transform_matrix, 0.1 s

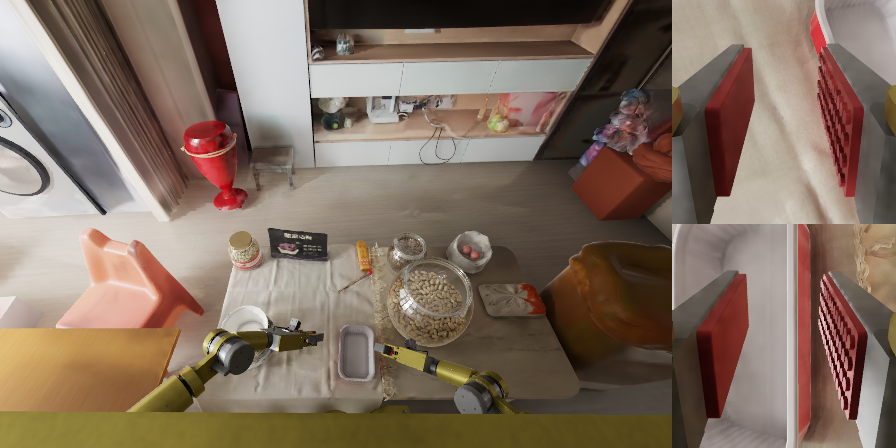R 372 -150 71, 46 55 -70, -5 -77 -64, 27. L 402 62 96, 33 -58 -74, -38 -80 46, 24. Base. Camera 60 1 1022, 66 0 -75, 0 -100 0
right matrix: 0.889 -0.049 0.456 0.372 -0.327 -0.766 0.553 -0.150 0.322 -0.641 -0.697 0.071; gripper: 0.027
left matrix: 0.866 -0.378 0.327 0.402 -0.131 -0.803 -0.582 0.062 0.483 0.461 -0.745 0.096; gripper: 0.024
base: 0.000 0.000 0.000

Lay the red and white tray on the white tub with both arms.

right matrix: 0.889 -0.050 0.456 0.372 -0.327 -0.765 0.555 -0.150 0.321 -0.642 -0.696 0.071
left matrix: 0.903 -0.246 0.352 0.397 0.009 -0.808 -0.589 0.046 0.430 0.535 -0.728 0.086; gripper: 0.026
